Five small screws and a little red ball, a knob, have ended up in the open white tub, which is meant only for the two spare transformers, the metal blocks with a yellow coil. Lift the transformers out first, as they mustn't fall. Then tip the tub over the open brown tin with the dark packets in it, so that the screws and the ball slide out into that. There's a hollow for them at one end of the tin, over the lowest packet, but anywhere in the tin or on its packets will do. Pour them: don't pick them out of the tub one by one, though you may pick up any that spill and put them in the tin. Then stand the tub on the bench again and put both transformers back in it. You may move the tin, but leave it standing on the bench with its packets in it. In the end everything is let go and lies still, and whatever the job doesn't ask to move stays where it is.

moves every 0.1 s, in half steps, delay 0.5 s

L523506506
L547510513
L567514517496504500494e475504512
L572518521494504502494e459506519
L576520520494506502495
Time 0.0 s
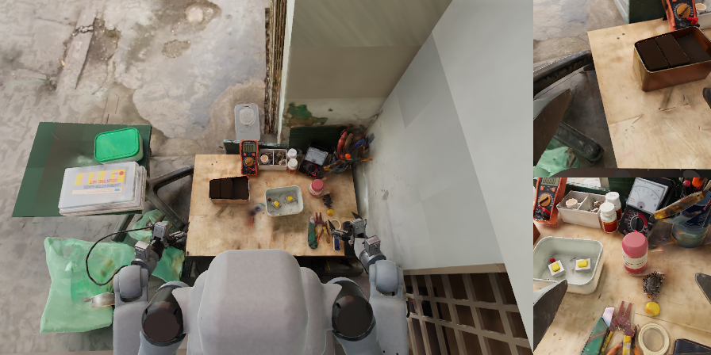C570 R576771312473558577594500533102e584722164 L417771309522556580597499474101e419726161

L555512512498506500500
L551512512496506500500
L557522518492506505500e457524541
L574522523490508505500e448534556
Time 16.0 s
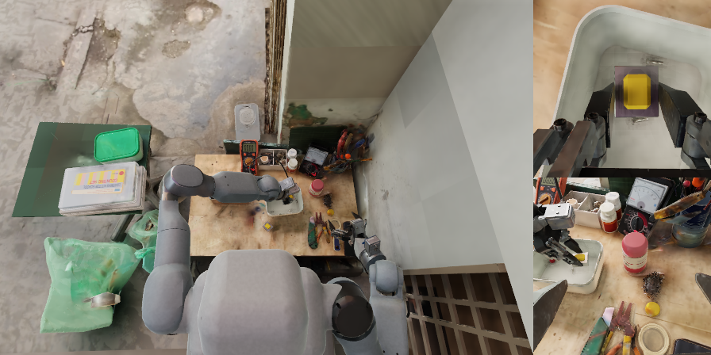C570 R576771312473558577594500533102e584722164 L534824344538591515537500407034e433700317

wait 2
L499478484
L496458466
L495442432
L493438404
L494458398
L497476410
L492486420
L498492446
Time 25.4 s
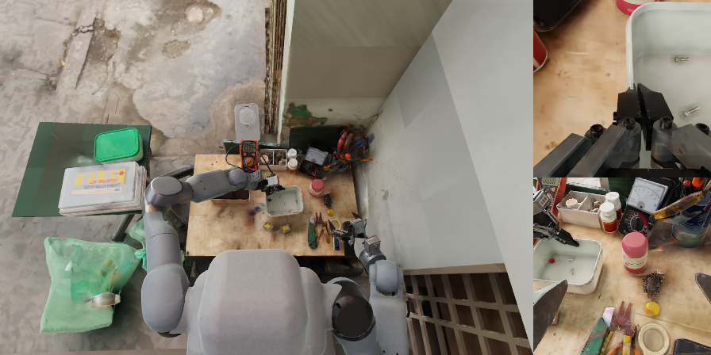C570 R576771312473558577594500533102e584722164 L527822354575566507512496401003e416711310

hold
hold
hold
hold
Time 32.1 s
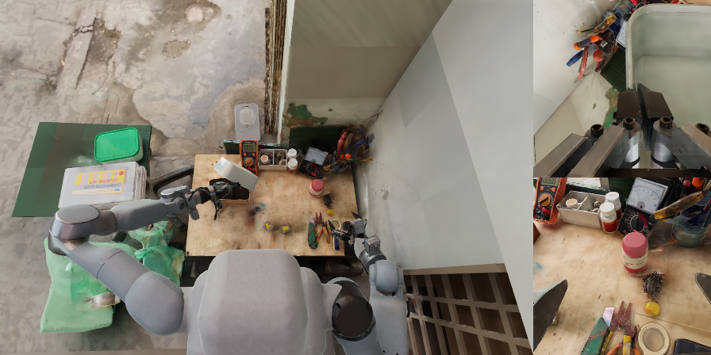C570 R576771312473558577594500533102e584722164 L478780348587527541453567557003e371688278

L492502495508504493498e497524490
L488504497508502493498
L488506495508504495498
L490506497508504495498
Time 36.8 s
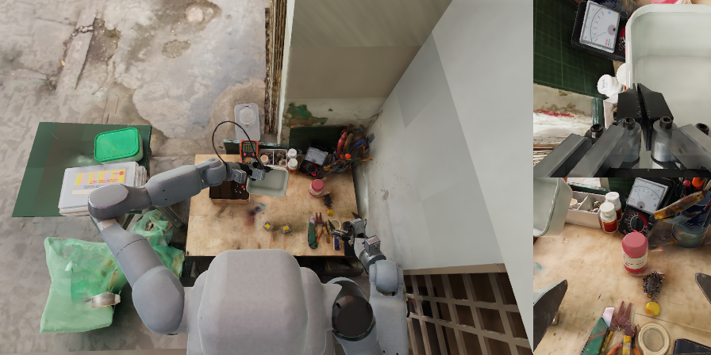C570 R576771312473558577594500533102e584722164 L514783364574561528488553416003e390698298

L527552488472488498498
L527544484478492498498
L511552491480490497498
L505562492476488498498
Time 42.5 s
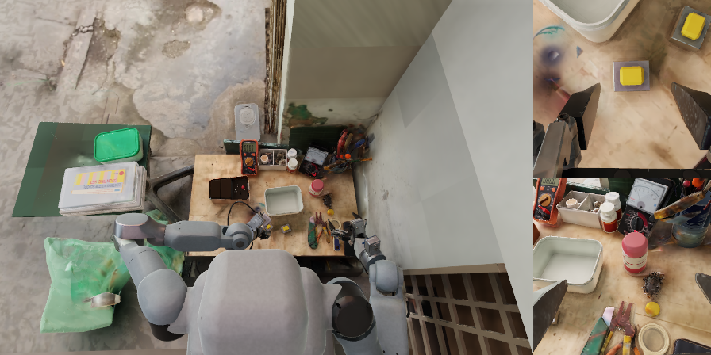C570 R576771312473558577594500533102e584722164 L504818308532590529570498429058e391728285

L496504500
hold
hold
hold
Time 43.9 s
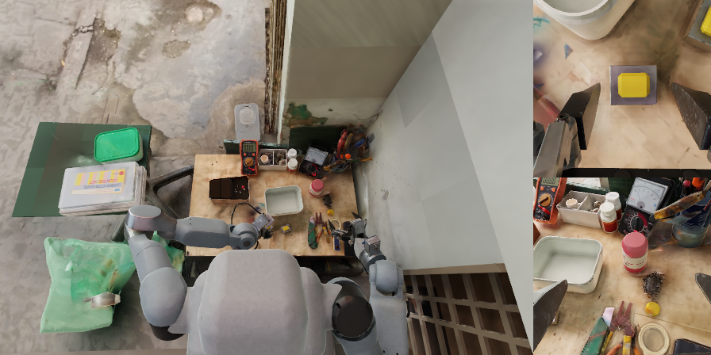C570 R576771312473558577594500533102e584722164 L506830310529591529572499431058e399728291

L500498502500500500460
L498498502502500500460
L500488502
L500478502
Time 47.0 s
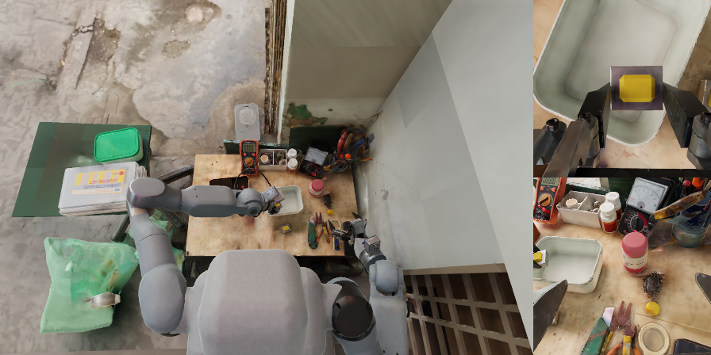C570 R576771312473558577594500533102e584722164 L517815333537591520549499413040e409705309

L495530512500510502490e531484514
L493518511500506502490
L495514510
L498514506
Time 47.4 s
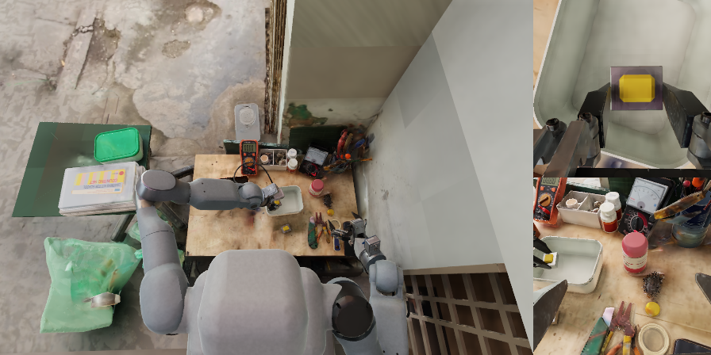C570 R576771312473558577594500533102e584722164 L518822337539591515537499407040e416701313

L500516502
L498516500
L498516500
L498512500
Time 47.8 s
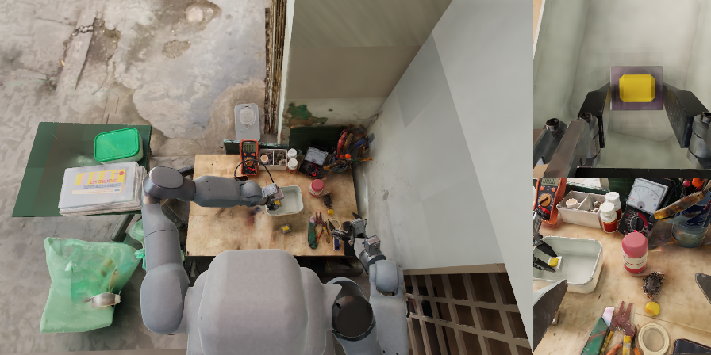C570 R576771312473558577594500533102e584722164 L518826338539591513533500405040e419700314

L498510500500502500515
L500510500500502500515e508500503
L498508500500500500514
L496506500500500502505
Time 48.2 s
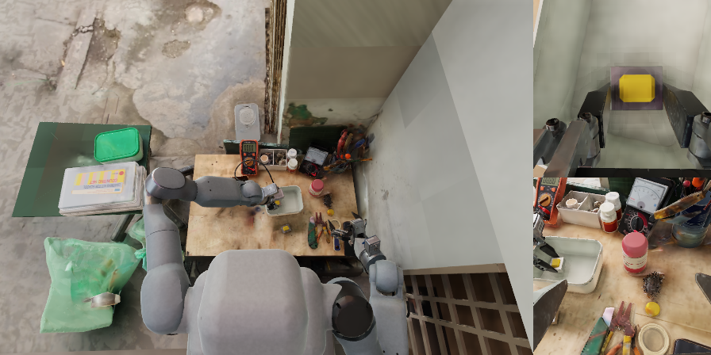C570 R576771312473558577594500533102e584722164 L518829339539591513533500405040e420701314

L496502502
L496502502
L494502502
L496502502
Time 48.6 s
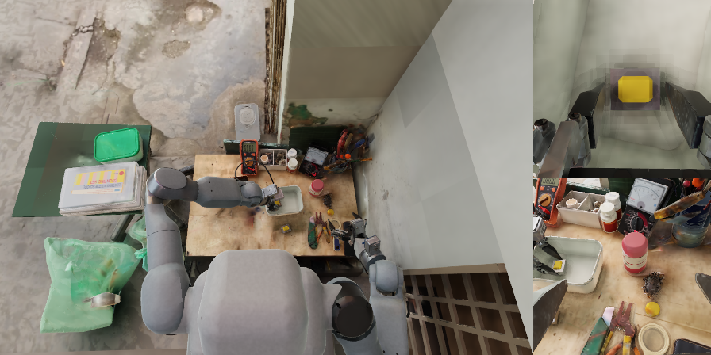C570 R576771312473558577594500533102e584722164 L518831338540591513532500405053e421701314

L496502502
hold
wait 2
L500476496
L500454494
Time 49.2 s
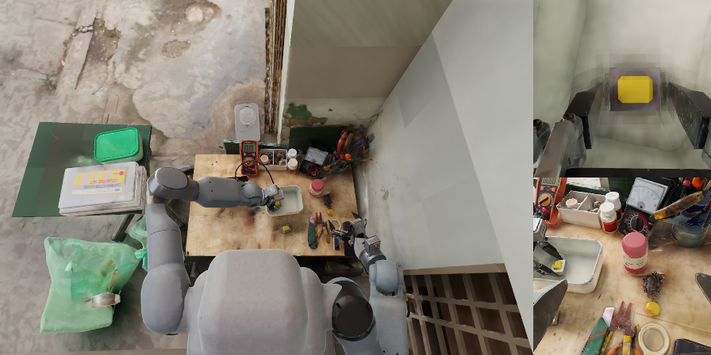C570 R576771312473558577594500533102e584722164 L518831339539591513532500405053e422701315

L506426475
L511414453
L519436432500500498500
L519462426
L513482433498500498500
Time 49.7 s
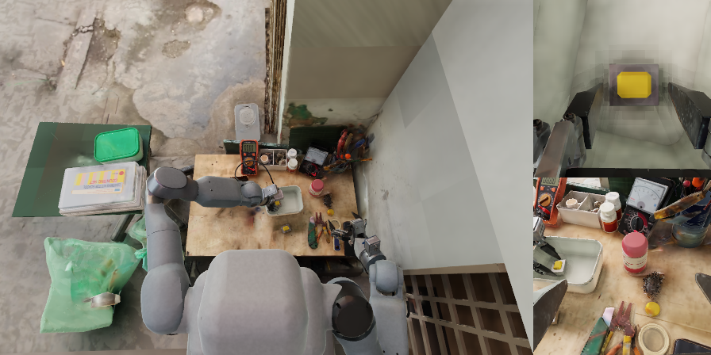C570 R576771312473558577594500533102e584722164 L517827338538591513532500405053e420699314

L513494433e508496503
L513502433498498498500e514500505
L510502451
L509506461500498498500
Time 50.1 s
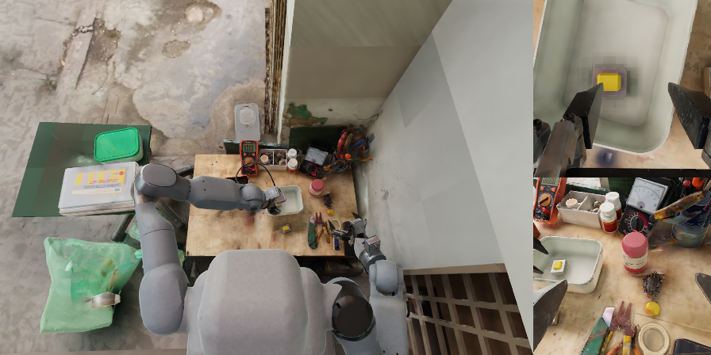C570 R576771312473558577594500533102e584722164 L519815328538591514533501406053e416693314

L509510461
L511510457
L510510467498498498500e514508503
L508510475e514508503
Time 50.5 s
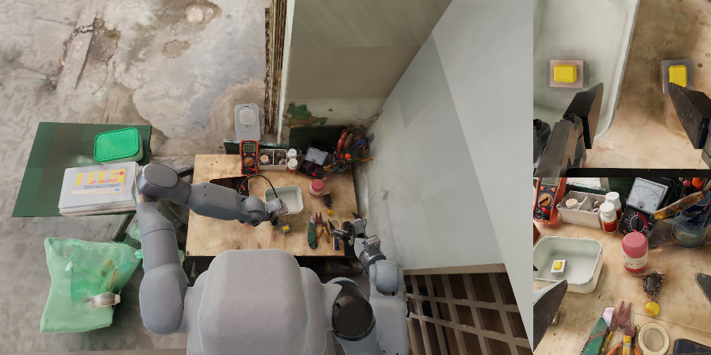C570 R576771312473558577594500533102e584722164 L521814317538591514534500406053e417694314

L506508475
L507506481
L507506483
L507508485500498500500
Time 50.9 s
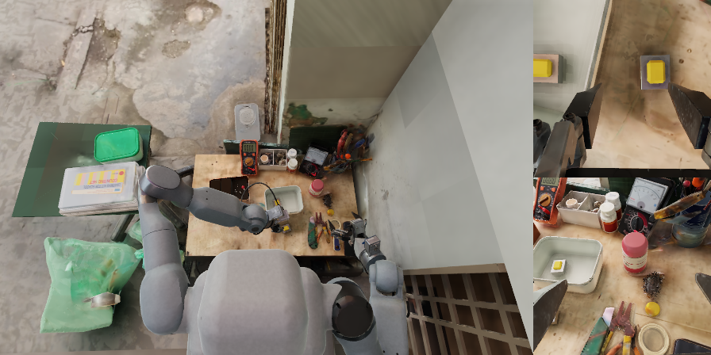C570 R576771312473558577594500533102e584722164 L522816311538591515536500407053e418697314

L507510487
L509508485
L507508491
L506506496
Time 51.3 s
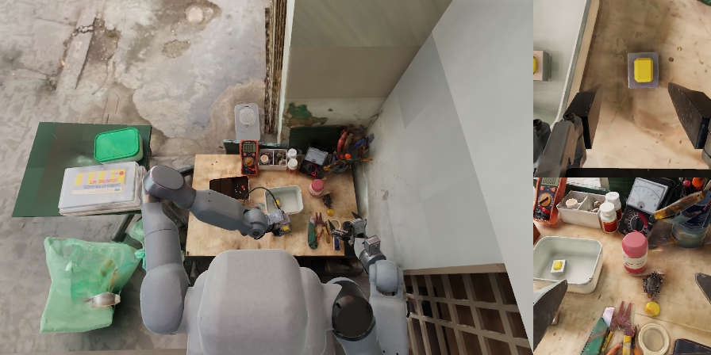C570 R576771312473558577594500533102e584722164 L522818308538591515536500407053e420698315

L504502498
hold
hold
hold
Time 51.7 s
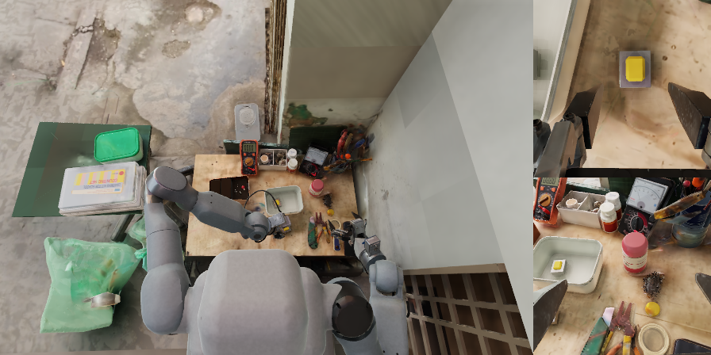C570 R576771312473558577594500533102e584722164 L523819306538592515536500407053e421700315

L510522503
L519546507
L519554507
L517548509e509548489
L513534507e501542488
L508526503
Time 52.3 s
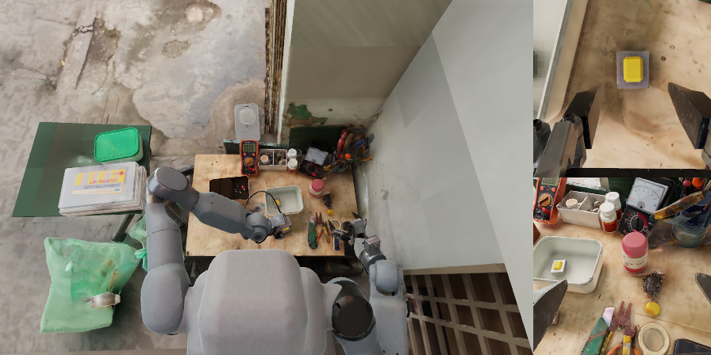C570 R576771312473558577594500533102e584722164 L524821306538591515536500407053e423702315

L504512504500500500460
L502504502500502500460
L502500500500502500460
L500500500500500500466
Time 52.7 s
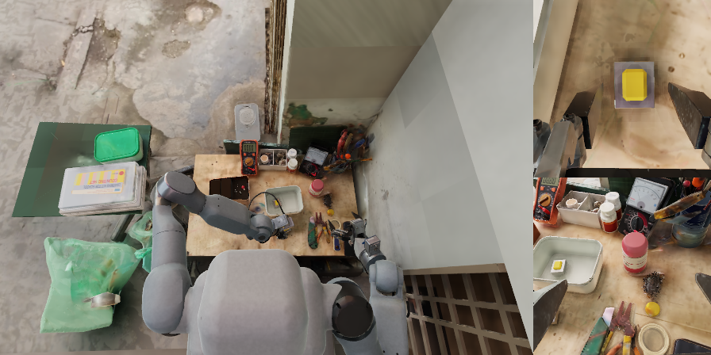C570 R576771312473558577594500533102e584722164 L528830307538591515536500407053e426708314

L500500500500500500466
L500500500500500500466
L500490500
L498480500
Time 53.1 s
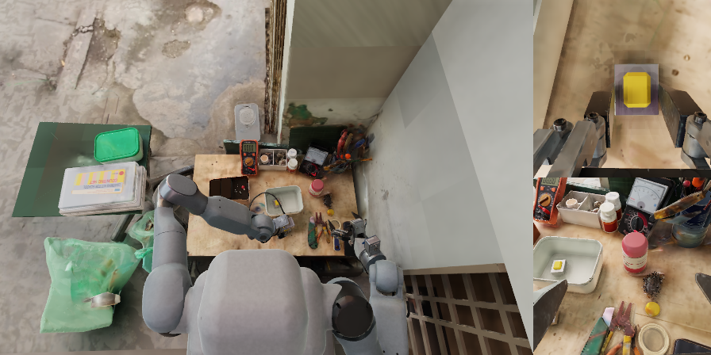C570 R576771312473558577594500533102e584722164 L528832307538591515536500407034e427711313

L500462502
L502450504
L504464504e484490499
L502486502e490502497
hold
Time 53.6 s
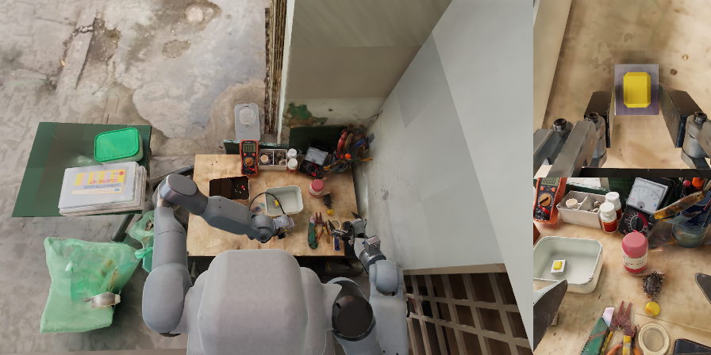C570 R576771312473558577594500533102e584722164 L528830307538591514536500407034e426710313

hold
hold
hold
hold
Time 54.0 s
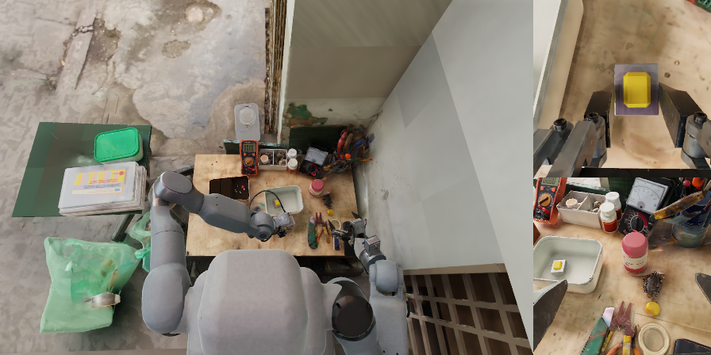C570 R576771312473558577594500533102e584722164 L528824308538591515536500407034e424707314

hold
L503476508
L503452516
L510434555
L514430583
L513454597502500500490
L511480589e519454513
L508496582502502500490e527462512
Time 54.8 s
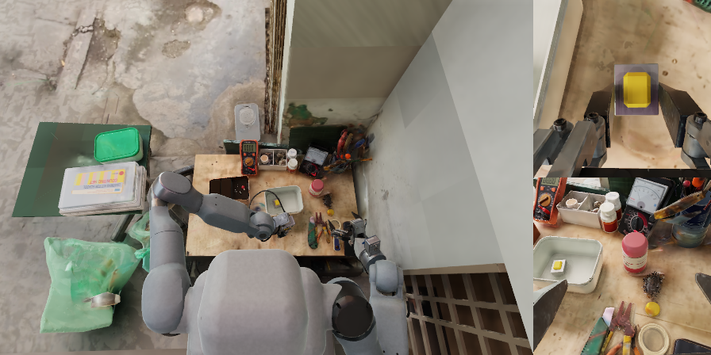C570 R576771312473558577594500533102e584722164 L528821308538591514536499407034e423705314

L508512578
L506532576
L504530550
L502538534500500500490
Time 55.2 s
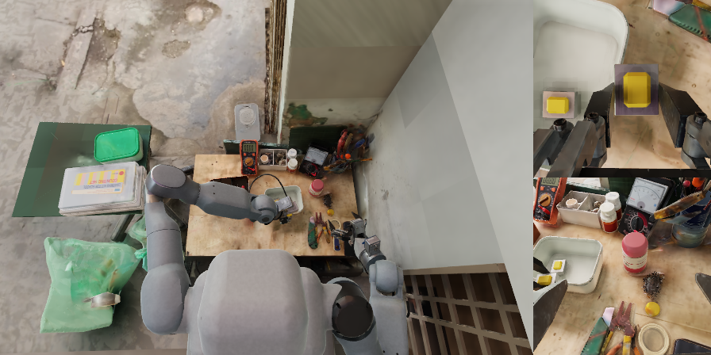C570 R576771312473558577594500533102e584722164 L531812323538591513535499406034e424697316

L506544528
L501536520500502500490
L501530514
L505528510
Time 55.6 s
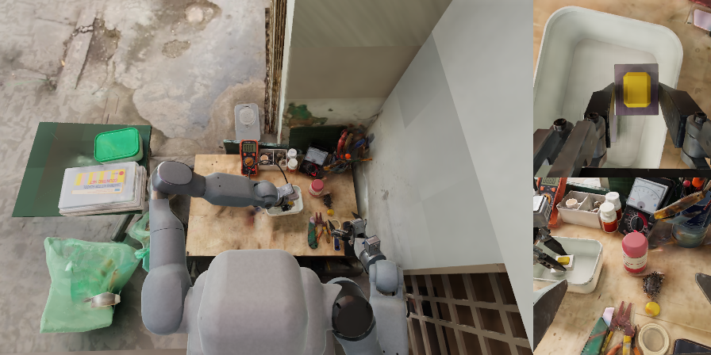C570 R576771312473558577594500533102e584722164 L532816336538591514534500406034e428695317

L502530506
L502518504
L502514504
L504514504
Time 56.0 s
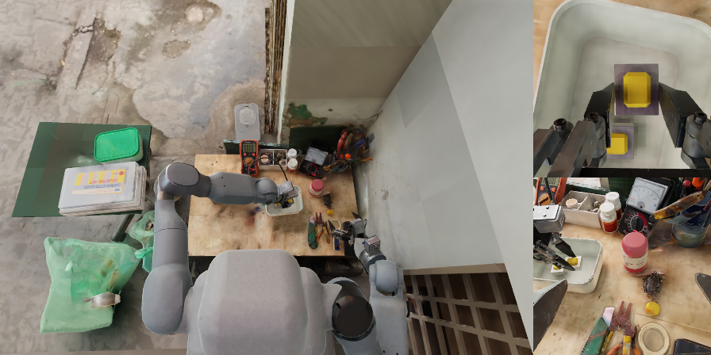C570 R576771312473558577594500533102e584722164 L533822339539591513532500405034e432698317

L502516502
L502514502
L504512502
L504508500e496516496
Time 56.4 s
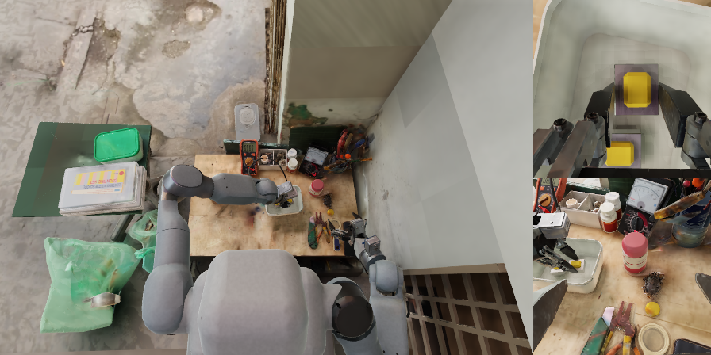C570 R576771312473558577594500533102e584722164 L533827340539591513533500405034e433701317

L502506500500502500515e494516494
L500508500500500500515
L502504504500500500513
L500504502500500500505
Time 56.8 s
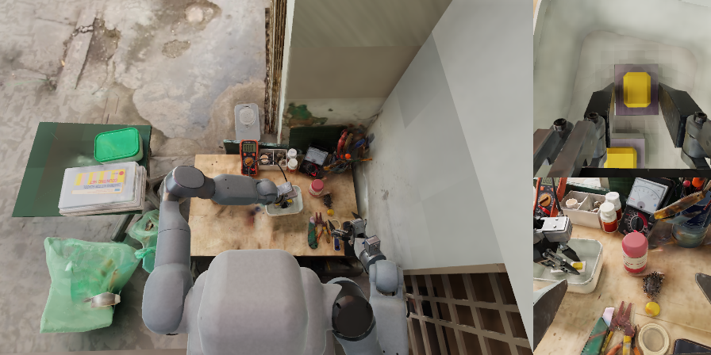C570 R576771312473558577594500533102e584722164 L533830340539591513533500405034e434703317

hold
hold
hold
L498474500
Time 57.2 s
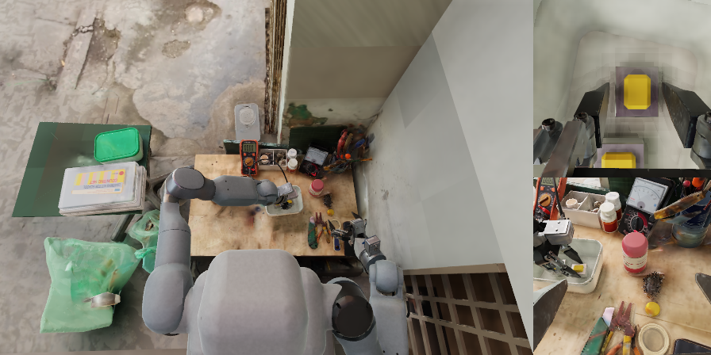C570 R576771312473558577594500533102e584722164 L533831340539591513532500405046e434705316

L496448498
L486414499
L475396494
L461390489500500498517
L451394484500500498517
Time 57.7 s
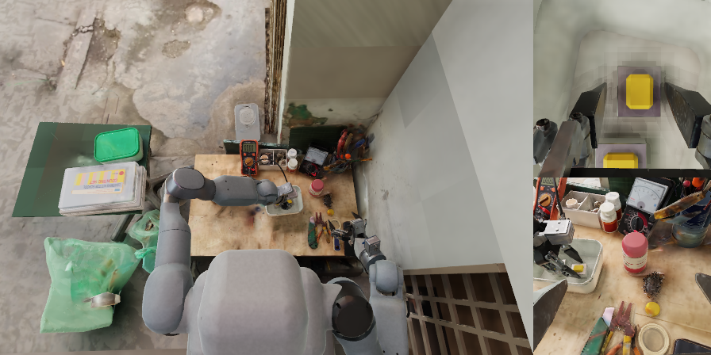C570 R576771312473558577594500533102e584722164 L533830340539591513532500405047e432703316

L449412482500500500527
L455424481500502500519e457420485
L475458488500502500512e483442493
L490484499
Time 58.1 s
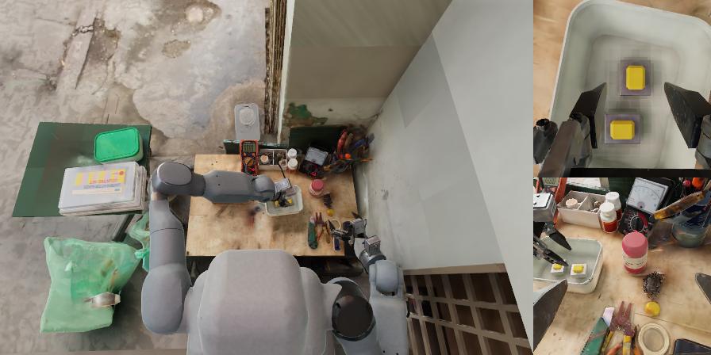C570 R576771312473558577594500533102e584722164 L528811339539591513532499405052e424693316

hold
hold
hold
hold
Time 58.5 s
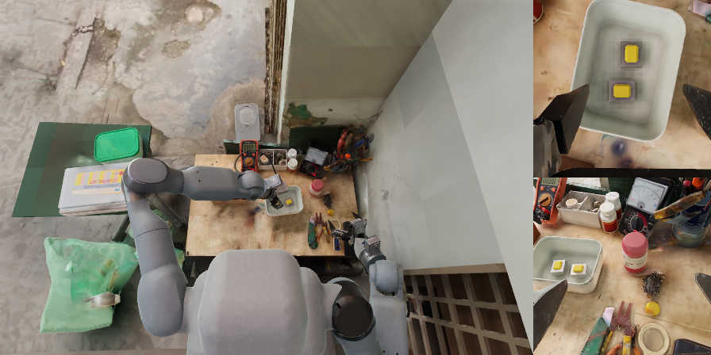C570 R576771312473558577594500533102e584722164 L519797337539591513532500405079e414681314

hold
hold
hold
hold
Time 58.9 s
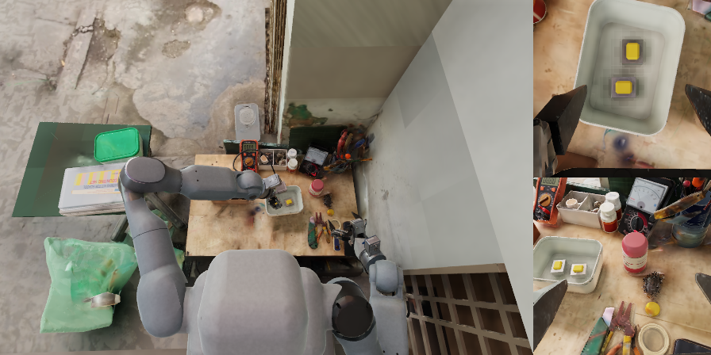C570 R576771312473558577594500533102e584722164 L518797336539591513532500405079e414679314

hold
hold
hold
hold
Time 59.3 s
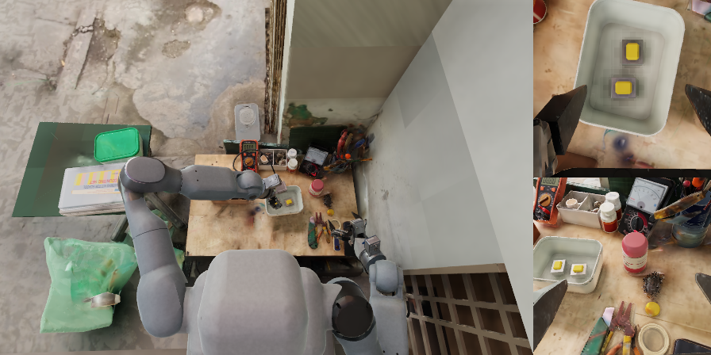C570 R576771312473558577594500533102e584722164 L518797336539591513532500405079e414679314

hold
hold
hold
hold
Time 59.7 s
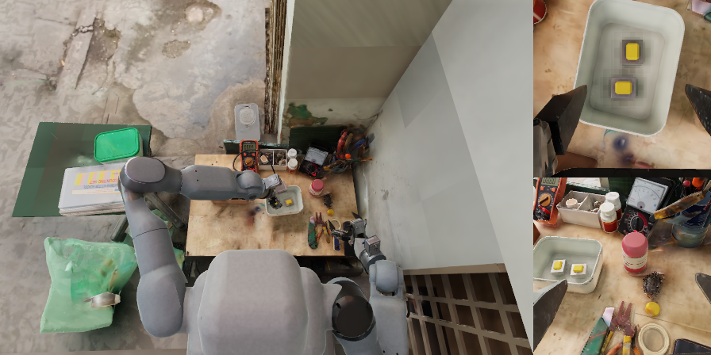C570 R576771312473558577594500533102e584722164 L518797336539591513532500405079e414679314

done
